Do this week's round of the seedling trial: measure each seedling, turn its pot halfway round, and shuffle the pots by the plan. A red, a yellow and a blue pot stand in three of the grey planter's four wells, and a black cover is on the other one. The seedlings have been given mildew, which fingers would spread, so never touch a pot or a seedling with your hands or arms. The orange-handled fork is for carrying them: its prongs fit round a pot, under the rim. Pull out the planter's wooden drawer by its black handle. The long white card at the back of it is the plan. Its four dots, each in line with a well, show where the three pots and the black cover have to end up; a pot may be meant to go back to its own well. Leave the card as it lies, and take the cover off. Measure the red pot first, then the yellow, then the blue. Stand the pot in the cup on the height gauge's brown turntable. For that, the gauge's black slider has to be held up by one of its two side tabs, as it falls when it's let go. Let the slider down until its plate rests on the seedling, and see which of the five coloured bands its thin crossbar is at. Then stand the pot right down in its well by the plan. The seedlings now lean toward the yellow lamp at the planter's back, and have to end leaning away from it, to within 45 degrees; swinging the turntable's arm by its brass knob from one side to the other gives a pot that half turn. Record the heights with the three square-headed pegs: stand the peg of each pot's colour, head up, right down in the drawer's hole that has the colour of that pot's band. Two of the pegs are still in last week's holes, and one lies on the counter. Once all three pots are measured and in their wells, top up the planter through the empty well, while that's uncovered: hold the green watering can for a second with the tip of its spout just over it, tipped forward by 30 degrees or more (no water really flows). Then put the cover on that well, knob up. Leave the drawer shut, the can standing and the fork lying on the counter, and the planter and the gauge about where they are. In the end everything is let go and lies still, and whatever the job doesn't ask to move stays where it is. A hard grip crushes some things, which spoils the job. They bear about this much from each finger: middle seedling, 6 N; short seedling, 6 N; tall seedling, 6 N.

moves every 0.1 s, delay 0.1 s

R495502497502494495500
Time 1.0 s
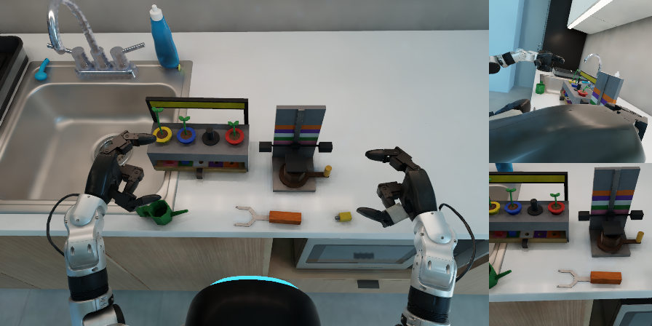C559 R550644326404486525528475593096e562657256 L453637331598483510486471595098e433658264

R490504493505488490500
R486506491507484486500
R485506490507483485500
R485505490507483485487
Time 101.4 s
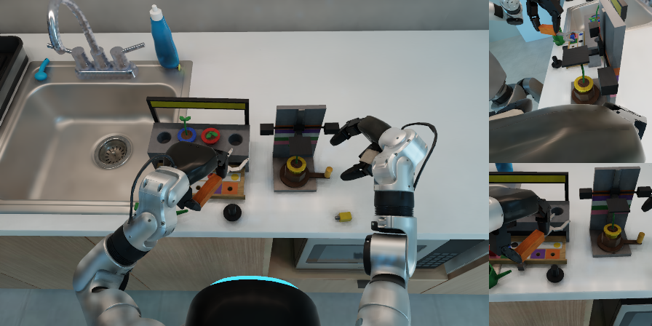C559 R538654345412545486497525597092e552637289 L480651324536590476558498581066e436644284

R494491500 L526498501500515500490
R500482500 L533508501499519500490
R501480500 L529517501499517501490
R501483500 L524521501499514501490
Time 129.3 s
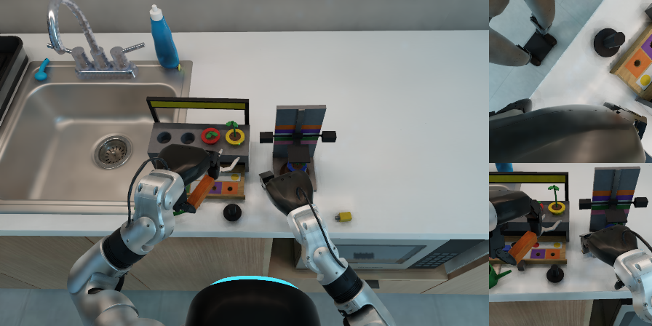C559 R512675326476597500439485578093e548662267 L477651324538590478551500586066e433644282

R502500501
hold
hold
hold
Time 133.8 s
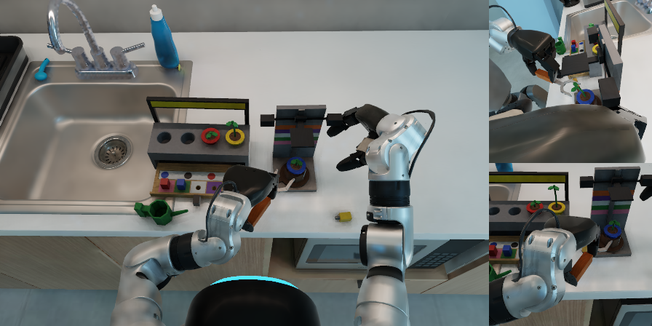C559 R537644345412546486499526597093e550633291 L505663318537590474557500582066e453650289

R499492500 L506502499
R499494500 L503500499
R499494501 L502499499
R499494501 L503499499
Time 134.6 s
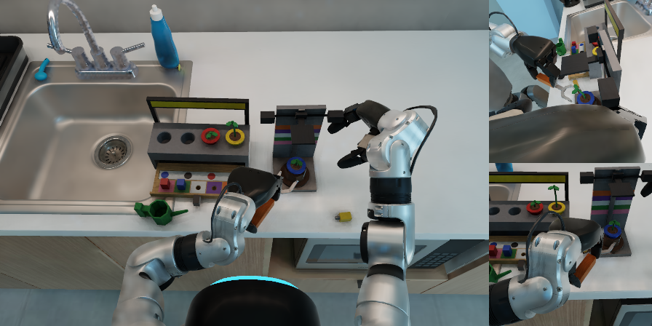C559 R537642345413547486499526597093e550631292 L506663318536590474558500581066e454650289

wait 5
L502500503
L503501506
L505502508
L506502508
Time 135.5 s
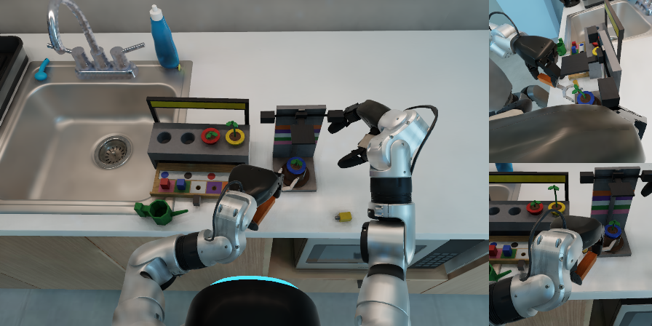C559 R537642345413547486499526597093e550631292 L507663320536590476558499582066e455650290

L506502509
L506503510
L507503511
L508502511
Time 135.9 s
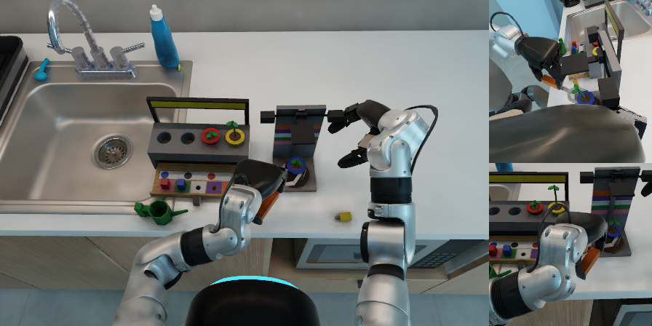C559 R538642345413547486499526597093e550631292 L510664323536590476558499582066e458650290

L508500512
L509500513
L506501509
L502501504
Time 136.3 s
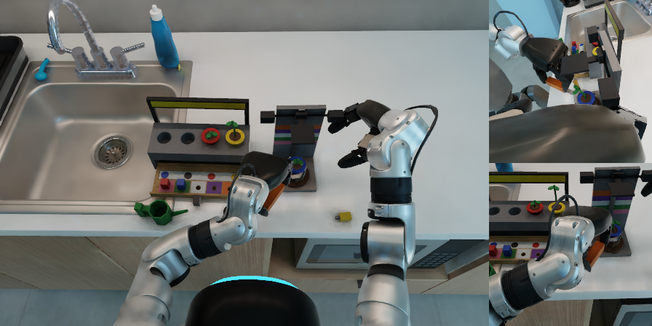C559 R538642345413547486499526597093e550631292 L513664327536590476558499582066e461648292

L500491500
L499481500500500500490
L499475499
L499474498
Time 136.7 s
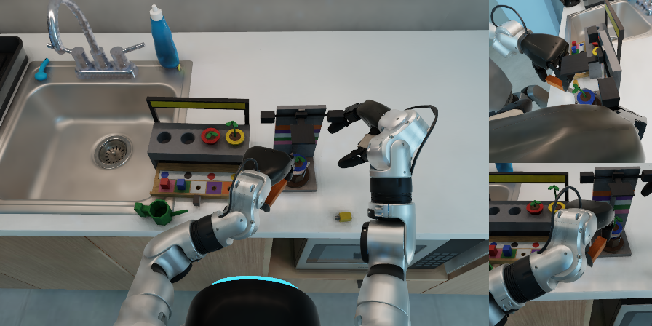C559 R538642345413547486499526597093e550631292 L513659327535590476558499581066e461646293

L486478496499498499490
L473481494499495499490
L463485491500494499490
L463487489500495499490
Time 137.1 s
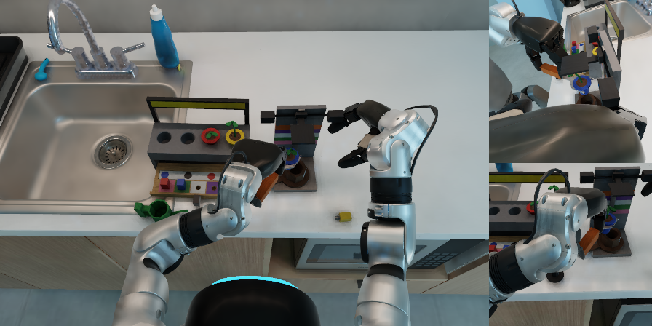C559 R538642345413547486499526597093e550631292 L505652326536591477555500584066e456642294

L469490490500496499490
L469490490499496499490
L466490490499495499490
L468491491499495499490
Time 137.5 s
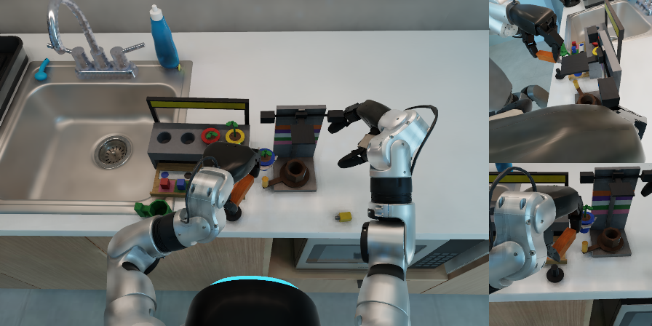C559 R538642345413547486499526597093e550631292 L493649323536591479550501587066e446641292

L469491491500496499490
L466491491499495499490
L468492492499496500490
L468493496499497499490
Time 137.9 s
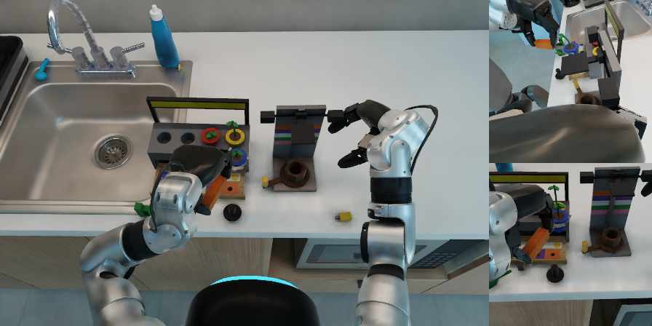C559 R538642345413547486499526597093e550631292 L481646321538591482543500590066e437639287

L465494501499497499490
L467495503e478496480
L468496509500498499490e482496482
L467499514
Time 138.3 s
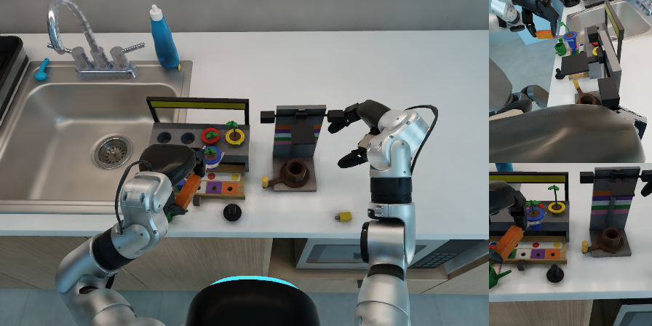C559 R538642345413547486499526597093e550631292 L470644322539591484540499592066e430639281

L470500514
L470500518
L470502522
L472504521
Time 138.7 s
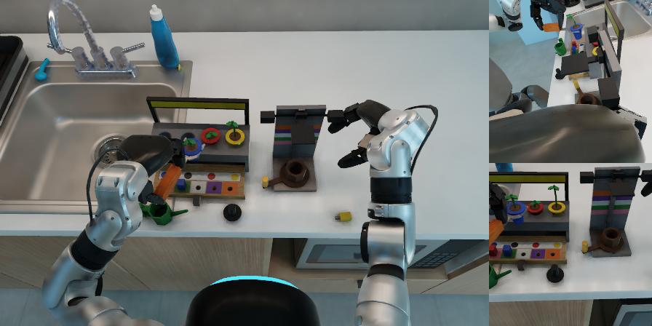C559 R538642345413547486499526597093e550631292 L458645329539590484539499592066e427638278

L473504520
L475503519
L476502518
L481501514
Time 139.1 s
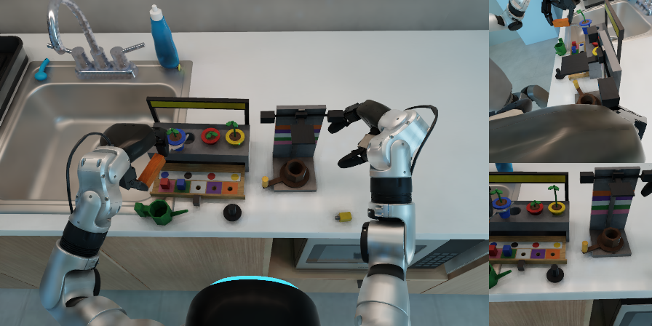C559 R538642345413547486499525597093e550631292 L451647335539591483539500592066e427637278

L485501511
L488501509
L490501508
L492500506
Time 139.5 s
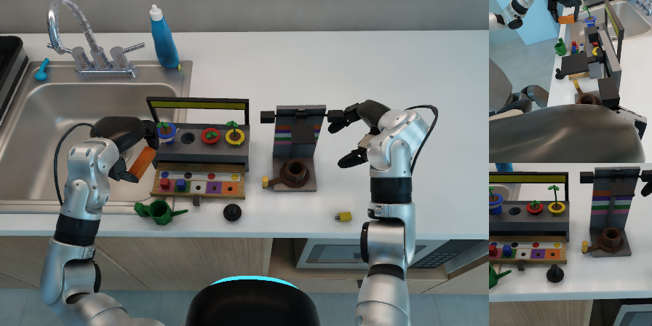C559 R538642345413547486499525597093e550631292 L447648339539591483539501592066e427636279

L493500505
L494500505
L494499505
L495499505
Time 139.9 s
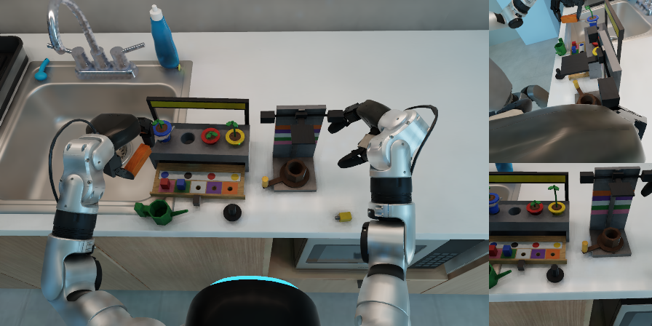C559 R538642345413547486499525597093e550631292 L444648341539591483539501592066e428635280

L496499502
L499499500
L500497499
L500497499
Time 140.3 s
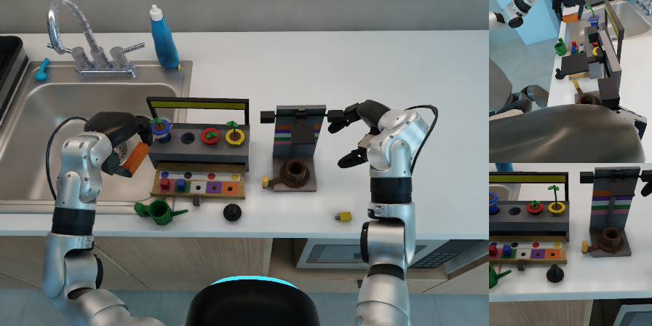C559 R538642345413547486499525597093e550631292 L443649342539591483539501592066e428635281

L500497499
L500497499
L500498500
hold
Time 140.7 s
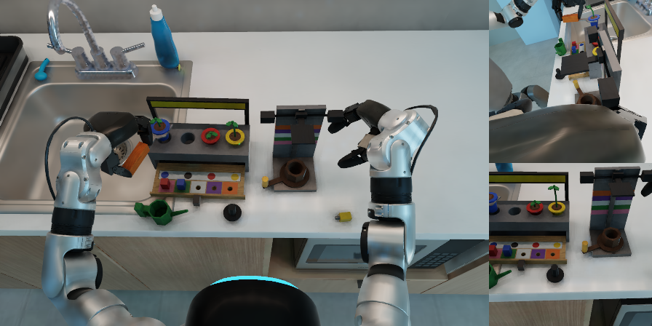C559 R538642345413547486499525597093e550631292 L444648342539590482539501592066e428635281

hold
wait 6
L500502501
L501505502
L501508502
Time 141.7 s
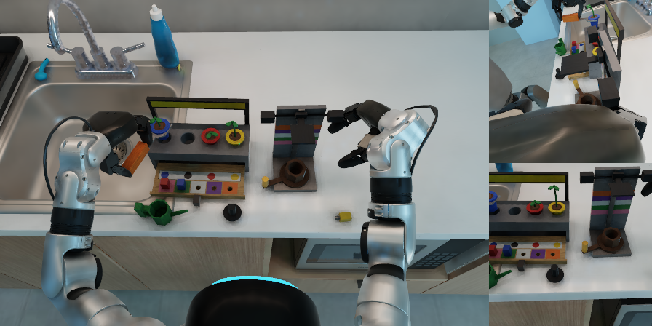C559 R538642345413547486499525597093e550631292 L443648343540590483539499592066e428635281

L501511501
L500515499
L500517499
L500516499
